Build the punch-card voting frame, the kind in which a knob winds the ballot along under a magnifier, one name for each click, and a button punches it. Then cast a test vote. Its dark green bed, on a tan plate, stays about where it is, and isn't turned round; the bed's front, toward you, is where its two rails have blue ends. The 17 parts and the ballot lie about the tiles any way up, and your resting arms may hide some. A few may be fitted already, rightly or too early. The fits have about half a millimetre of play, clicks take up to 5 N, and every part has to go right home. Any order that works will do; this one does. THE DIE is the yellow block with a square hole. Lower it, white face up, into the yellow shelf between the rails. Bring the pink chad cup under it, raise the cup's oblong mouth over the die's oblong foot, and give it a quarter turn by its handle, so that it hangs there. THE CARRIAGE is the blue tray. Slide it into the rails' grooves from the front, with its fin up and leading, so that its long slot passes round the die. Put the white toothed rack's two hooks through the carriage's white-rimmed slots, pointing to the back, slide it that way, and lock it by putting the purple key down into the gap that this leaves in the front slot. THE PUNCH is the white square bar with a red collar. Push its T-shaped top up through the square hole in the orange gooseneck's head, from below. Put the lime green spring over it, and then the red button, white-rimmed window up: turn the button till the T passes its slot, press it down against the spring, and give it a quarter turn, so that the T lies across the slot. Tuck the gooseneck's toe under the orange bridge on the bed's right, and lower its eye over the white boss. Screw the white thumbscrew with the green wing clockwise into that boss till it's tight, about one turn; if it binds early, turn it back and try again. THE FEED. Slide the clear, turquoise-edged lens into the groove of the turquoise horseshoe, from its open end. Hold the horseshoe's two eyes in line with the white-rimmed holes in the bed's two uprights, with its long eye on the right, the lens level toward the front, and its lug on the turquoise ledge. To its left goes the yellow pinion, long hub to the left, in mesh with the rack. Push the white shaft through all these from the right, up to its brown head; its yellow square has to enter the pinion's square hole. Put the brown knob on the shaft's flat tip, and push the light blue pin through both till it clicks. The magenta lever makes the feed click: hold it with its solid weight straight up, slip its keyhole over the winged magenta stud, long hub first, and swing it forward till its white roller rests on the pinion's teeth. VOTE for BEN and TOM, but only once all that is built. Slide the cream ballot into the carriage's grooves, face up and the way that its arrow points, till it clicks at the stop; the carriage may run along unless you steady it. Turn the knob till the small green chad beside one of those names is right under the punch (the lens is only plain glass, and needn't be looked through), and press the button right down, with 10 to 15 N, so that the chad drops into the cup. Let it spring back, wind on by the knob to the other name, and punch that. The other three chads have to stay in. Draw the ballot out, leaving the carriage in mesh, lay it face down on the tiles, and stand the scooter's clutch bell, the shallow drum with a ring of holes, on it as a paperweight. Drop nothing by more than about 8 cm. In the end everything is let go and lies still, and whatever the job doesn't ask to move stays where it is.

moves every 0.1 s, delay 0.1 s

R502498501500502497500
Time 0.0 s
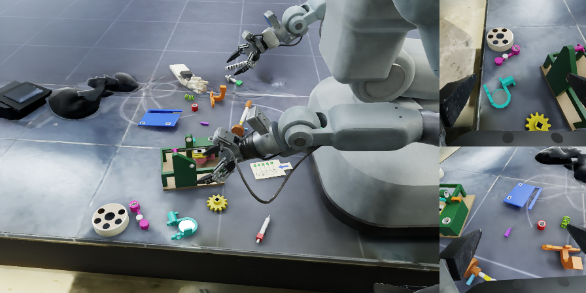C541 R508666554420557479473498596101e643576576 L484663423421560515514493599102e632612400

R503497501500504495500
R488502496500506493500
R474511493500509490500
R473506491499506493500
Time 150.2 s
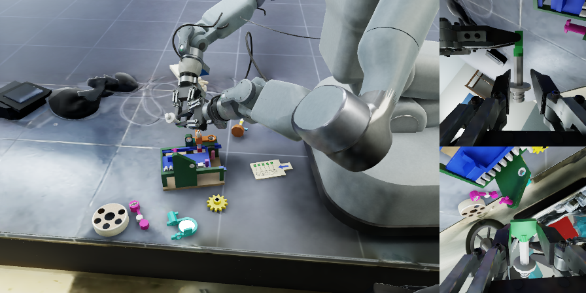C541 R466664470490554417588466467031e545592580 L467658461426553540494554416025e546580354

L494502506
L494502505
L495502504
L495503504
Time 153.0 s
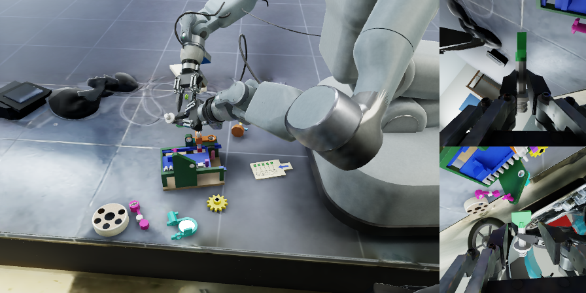C541 R467657481490555417588466467039e549587587 L464660463426553542493555417012e544581356

R501499498
hold
hold
R501497503497501497500 L505497498503500499490
R503495507496503496500 L510494495505500499490
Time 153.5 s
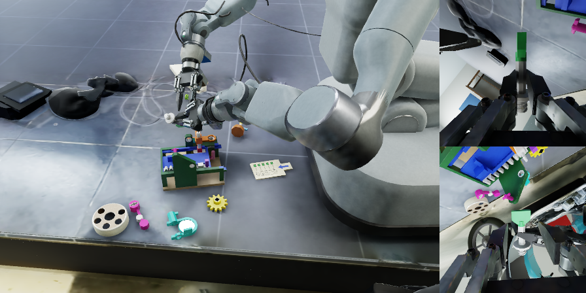C541 R468656480491553415587464468039e550587587 L465659463426553543493557418012e546581355

R504497512493507493500 L516495493511501498490
R508497511490509490500 L520496494516501497490
R511501510490510489500 L522502490516500497490
R513501510490510490500 L524503492516501497490
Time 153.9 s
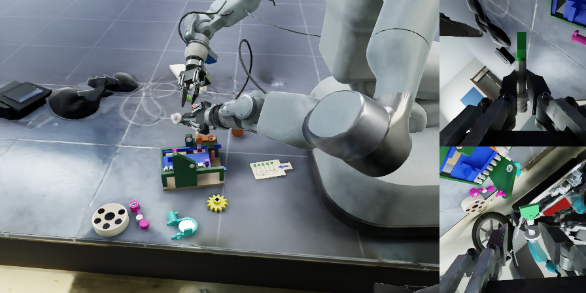C541 R471655485486541410576446463039e557588590 L474657461429543556494575434012e555579349

R517502509489510490500 L525507490516501496490
R520503507489510489500 L525508489516501497490
R522505506490509489493 L527510491516501497490
R523504505489509490493 L527511491515500496490e523509497
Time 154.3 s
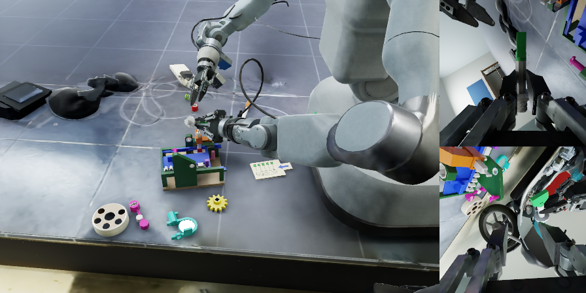C541 R478656488479531407562431463038e565589592 L483659459431531565495588453012e563580346

R524504505489510490492 L524511493515500496490e520511500
R526506504489509489495 L522511495516501496490
R526505503489509489493 L516511499516501497490
R525505502489510489495 L511510502515500497490
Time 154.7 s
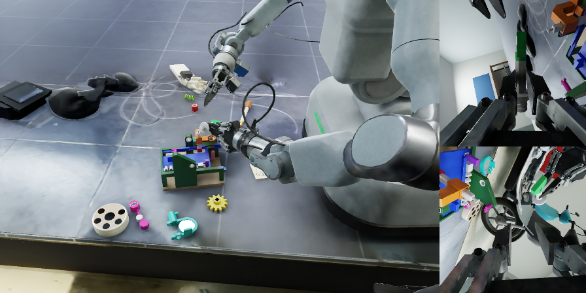C541 R487658490469519407545416469029e575589593 L492662459433517572499597476012e569585348

R524505501490509489493 L503509508516501497490
R522505499489509490495 L497508512516501497490
R517504498489510490500 L490507514510500498490
R516506496489509489500 L488506514505500498490
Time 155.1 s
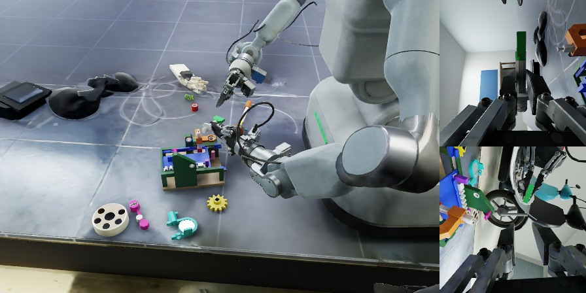C541 R496661491458510410526406478023e584591593 L492664465434504575502600497012e568593353

R511503494489509489500 L492502508
R507503492489510489500 L496500502
R503503489489509490500
R500502487491508492500
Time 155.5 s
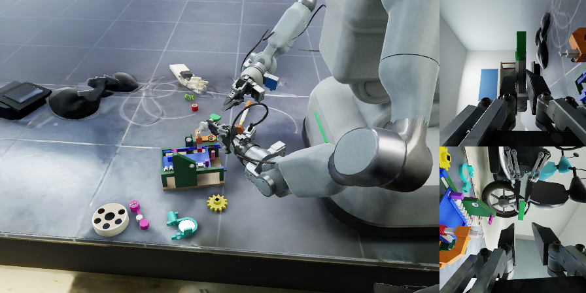C541 R500663488447503415508401491023e590594590 L490664467434502575503600500012e567596356

R497501492494506494500
R497500494497503497500
R496500494498501499500
R495499494498501499500
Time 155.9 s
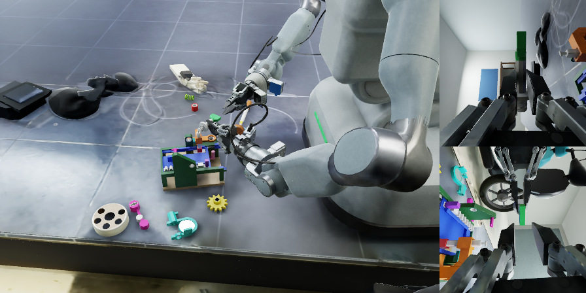C541 R499663485443501418502400497023e592598587 L490664467434502575503600499012e567596356

R494500495
R495501494499501499500
R496501495
R498501498
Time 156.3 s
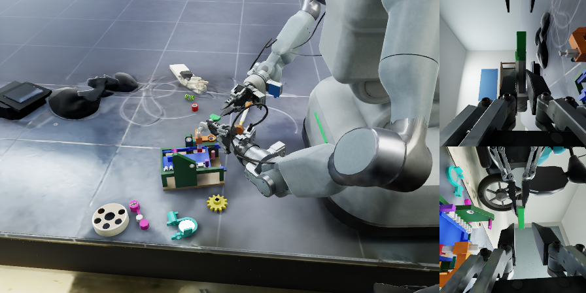C541 R497663482442500419501400499023e592600585 L490664467434502575503600499012e567596356

hold
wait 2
R495501496500500498500
R491501492499499497500
R490498488
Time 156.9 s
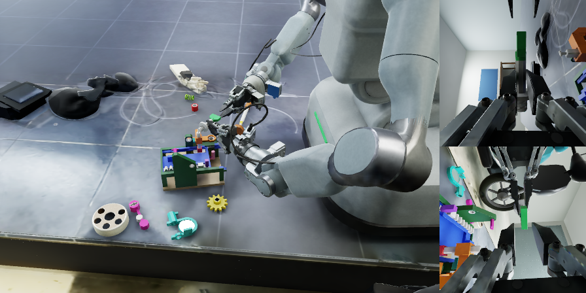C541 R495663480442501418498400500023e590601584 L490664467434502575503600499012e567596356

R491500489
R495501492
R496500493
R496500494
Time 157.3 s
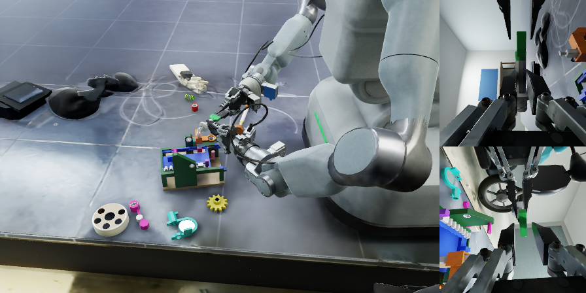C541 R493664477442501418498400500023e589603582 L490664467434502575503600499012e567596356

R496500493
R496501494
R497501495
R497500496
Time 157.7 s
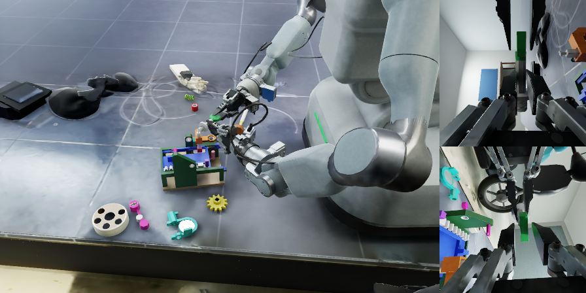C541 R491663475442501418498400500023e588604580 L490664467434502575503600499012e567596356

R497500495
R498500497500500501477
R500501499500500500477
R500501500501500500488
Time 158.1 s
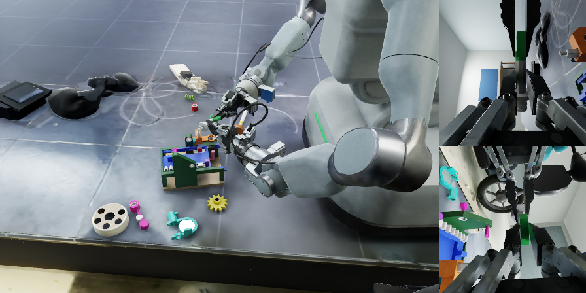C541 R490664474442501418499400500011e588605580 L490664467435502576503600500012e567596356

R500500500500500500489
R501500500500500500490
R501500500500500500490
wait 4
L500500499500500500514
L500500499500500500509
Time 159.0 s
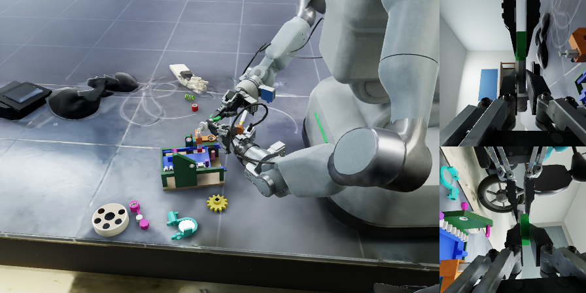C541 R491664474442501418498400500011e588605580 L490664467434502576503600499017e567596356

L500500500500500500507
hold
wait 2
L504500496
L508500491
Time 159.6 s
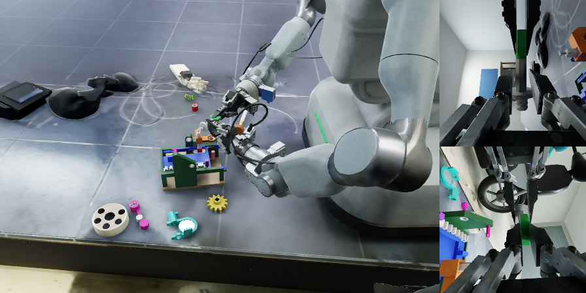C541 R491664474442501418498400500011e588605580 L490664465434502575503600499020e568595355

L514501485
L516501485
L515502487
L510500494
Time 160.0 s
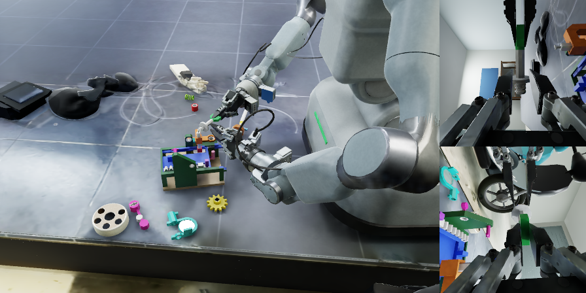C541 R491664474442501418498400500011e588605580 L494664460434502575503600499020e570593353

L509500496
L509500495
L509501494
L508501495
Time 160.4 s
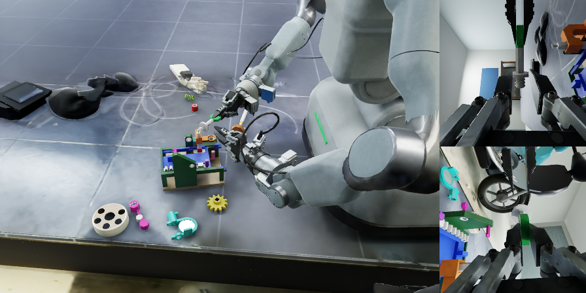C541 R491664474442501418498400500011e588605580 L497664457434502575503600499020e571591351

L507500496
L508500496
L508500496
L507501497
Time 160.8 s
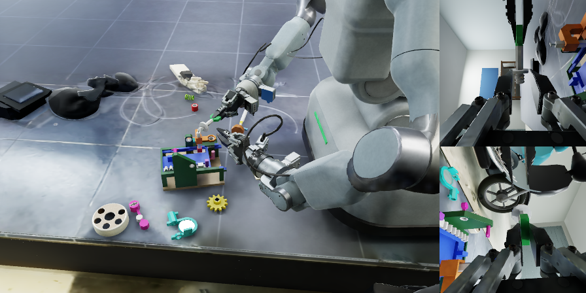C541 R491664474442501418498400500011e588605580 L499664455434502575503600499020e572590350

L504501499
L503500501
L503500501
L502501501
L502501501
L502501501
hold
